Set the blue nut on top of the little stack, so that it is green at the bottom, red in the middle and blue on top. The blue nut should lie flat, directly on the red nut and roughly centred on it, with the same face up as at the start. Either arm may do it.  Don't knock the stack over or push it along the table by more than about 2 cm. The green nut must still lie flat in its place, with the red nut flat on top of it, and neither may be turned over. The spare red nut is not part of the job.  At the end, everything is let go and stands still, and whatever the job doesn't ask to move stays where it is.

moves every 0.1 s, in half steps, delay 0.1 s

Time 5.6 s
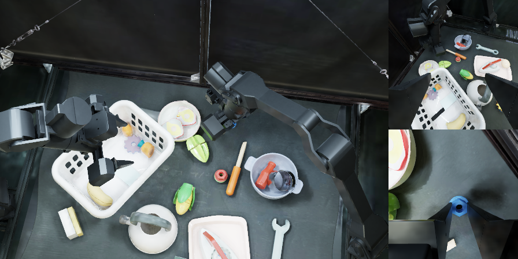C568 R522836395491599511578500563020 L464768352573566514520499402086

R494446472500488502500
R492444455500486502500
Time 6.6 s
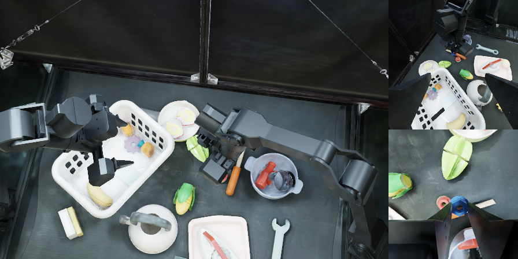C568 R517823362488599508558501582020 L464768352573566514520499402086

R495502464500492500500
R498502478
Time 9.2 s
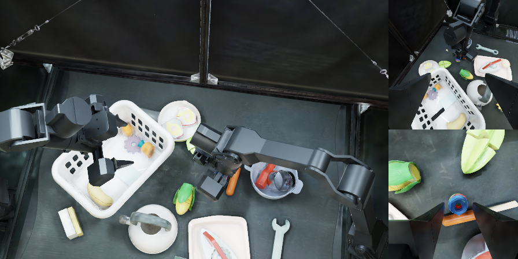C568 R515829356487599508554500584044 L464768352573566514520499402086

R504436498505500512500
R513428493505500512500
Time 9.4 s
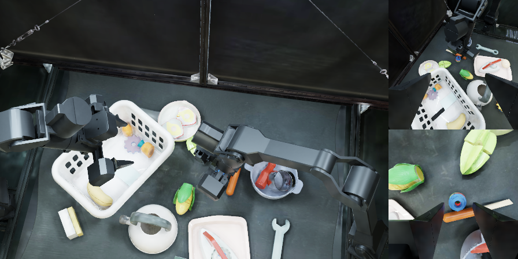C568 R516824355484598510554500584044 L464768352573566514520499402086

R519430490505500512500
R519450490505500508500
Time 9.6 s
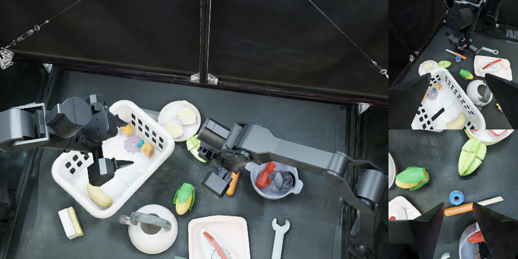C568 R517817355480597512554501584044 L464768352573566514520499402086

R515470493502500506500
R508488495
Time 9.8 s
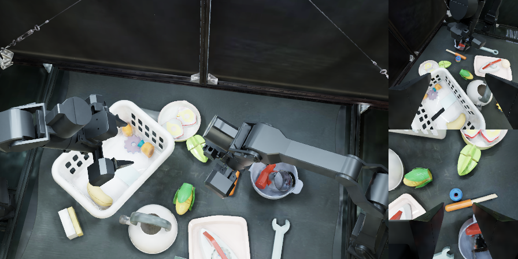C568 R519813354478597513554501584044 L464768352573566514520499402086

R502496498
hold
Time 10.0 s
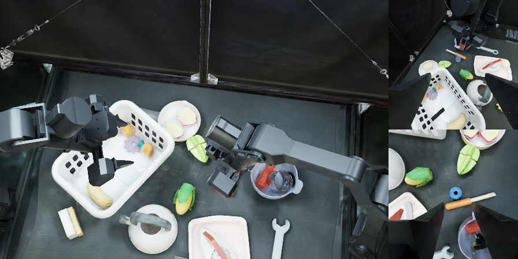C568 R519812354477596513554501584044 L464768352573566514520499402086

hold
hold
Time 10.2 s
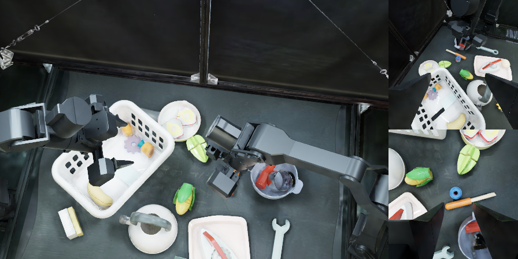C568 R519812354477596513554501584044 L464768352573566514520499402086

hold
hold
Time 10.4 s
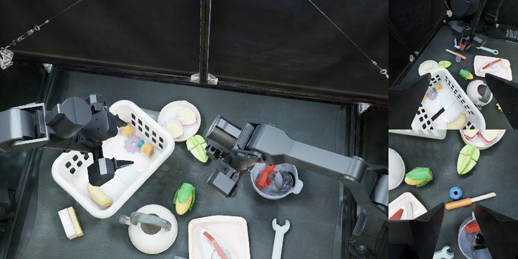C568 R519812354477596513554501584044 L464768352573566514520499402086

hold
hold
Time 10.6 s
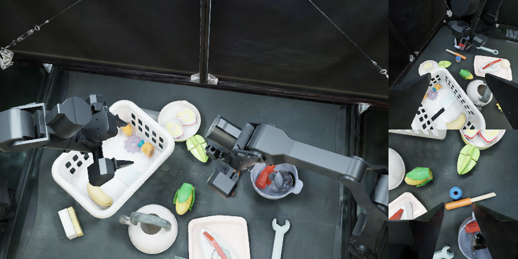C568 R519812354477596513554501584044 L464768352573566514520499402086

hold
hold
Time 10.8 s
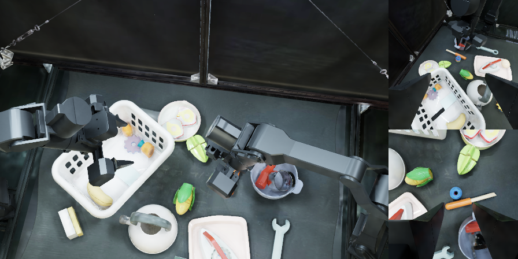C568 R519812354477596513554501584044 L464768352573566514520499402086

hold
hold
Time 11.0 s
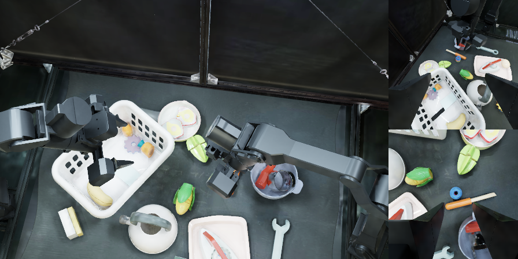C568 R519812354477596513554502584044 L464768352573566514520499402086

hold
hold
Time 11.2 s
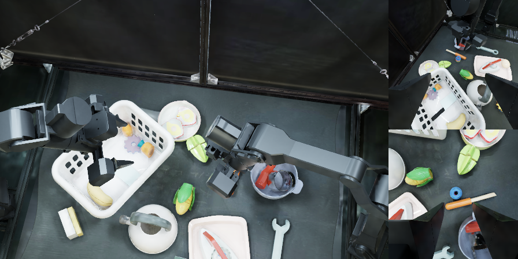C568 R519811354477596513554502584044 L464768352573566514520499402086

done
